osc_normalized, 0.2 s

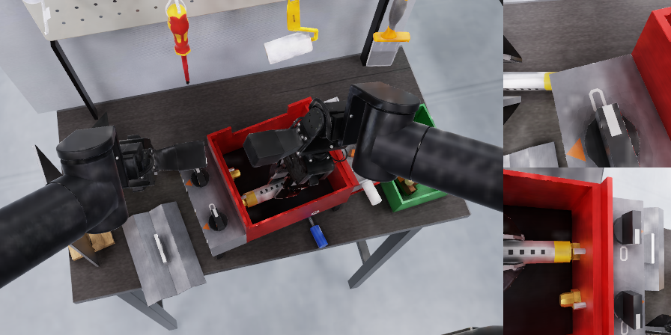R 447 -86 97, -7 41 -91, 99 15 -1, 24. L 555 137 78, 37 -13 -92, -92 11 -38, 33. Camera 142 44 953, 38 -10 -92, -25 -97 0

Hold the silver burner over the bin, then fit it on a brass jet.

[0.002, -0.012, 0.001, -0.004, 0.005, -0.006, 1.00, 0.000, 0.000, 0.000, 0.000, 0.000, 0.000, 0.38]
